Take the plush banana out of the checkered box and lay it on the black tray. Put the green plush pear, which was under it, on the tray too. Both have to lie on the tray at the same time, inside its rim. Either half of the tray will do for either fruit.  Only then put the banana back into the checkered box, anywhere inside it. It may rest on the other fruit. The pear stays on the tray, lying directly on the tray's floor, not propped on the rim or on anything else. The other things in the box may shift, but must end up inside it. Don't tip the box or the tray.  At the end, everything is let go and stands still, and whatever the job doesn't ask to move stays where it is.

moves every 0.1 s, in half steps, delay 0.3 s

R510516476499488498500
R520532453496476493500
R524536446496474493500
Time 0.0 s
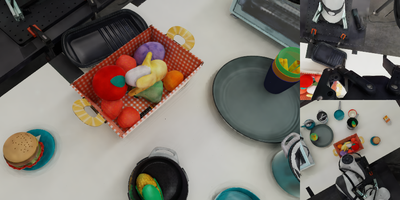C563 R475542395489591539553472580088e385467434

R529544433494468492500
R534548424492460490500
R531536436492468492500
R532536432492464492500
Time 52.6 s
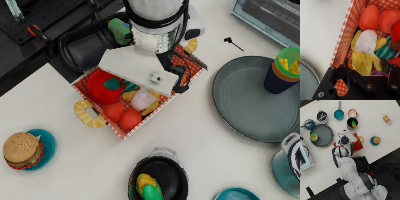C563 R503630327499600500410500543076e457483397

R496498501
R496500501
R496502501
R496502501
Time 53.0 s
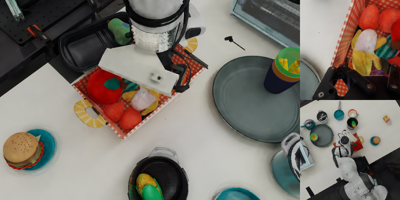C563 R503629327500600500410500543076e457483397

hold
R498468501
R498434500
R498390501
R499358504
R499344510
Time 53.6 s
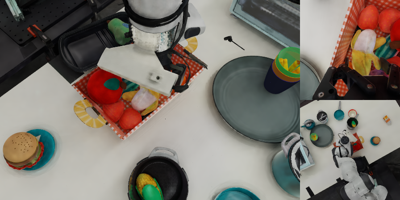C563 R503627326500600501410500543076e454481398

R499340514
R497390514
R495438511
R494480509
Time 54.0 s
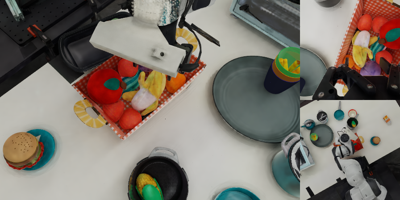C563 R503606325500600501409500542076e444474401

R495504505497502505500
R498510501497502505500
R500506498495502505500
R501504494495502505500
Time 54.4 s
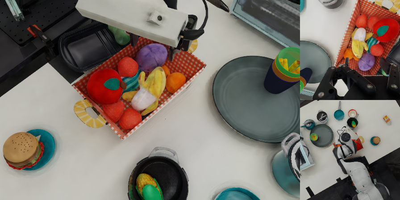C563 R503598327502600502409501542076e435469403

R502502492
R502502492
R502504492
R502502492
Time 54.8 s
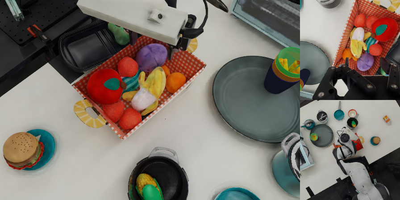C563 R502598328500600501410500543076e435469403

R504502493
R504500493
R506500493
R505500495
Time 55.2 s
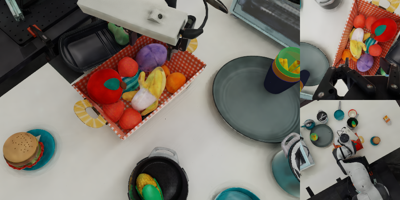C563 R502598328500600501410499543076e436469403

R503500497
hold
hold
hold
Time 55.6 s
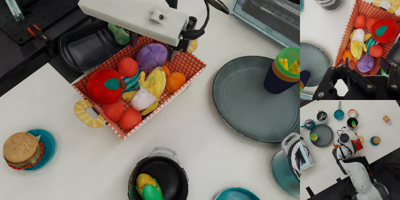C563 R503598327500600500410500543076e436470403

hold
hold
hold
hold
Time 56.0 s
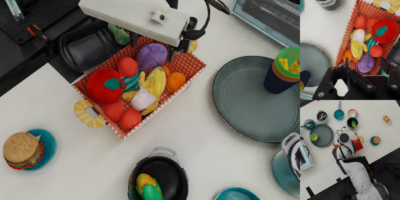C563 R503598327500600500410500543076e436470403

hold
hold
hold
hold
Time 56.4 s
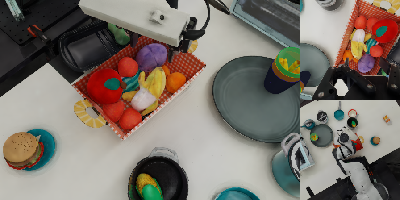C563 R503598327500600500410500543076e436470403

hold
hold
hold
hold
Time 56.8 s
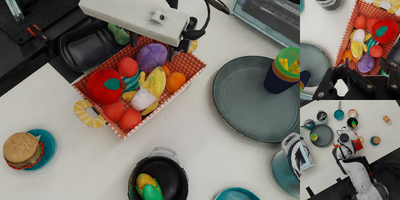C563 R503598327500600500410500543076e436470403

done
